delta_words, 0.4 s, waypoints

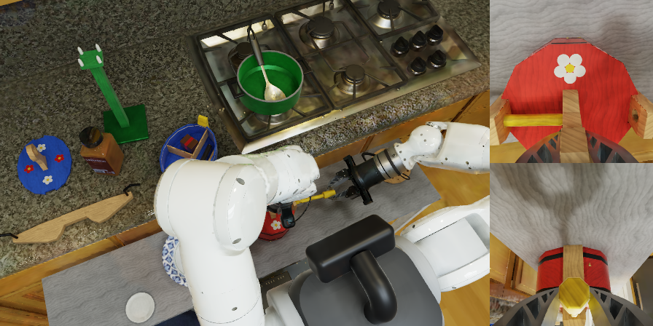R 247 992 415, -76 61 -21, 27 0 -96, 18. L 75 962 364, -5 99 14, -96 -1 -27, 14. Camera 977, 0 89 46, 100 0 0

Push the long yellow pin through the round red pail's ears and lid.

R left 52 up 2 near 14 tipleft 1 close 17 L left 1 down 1 near 1 tipright 1 close 14
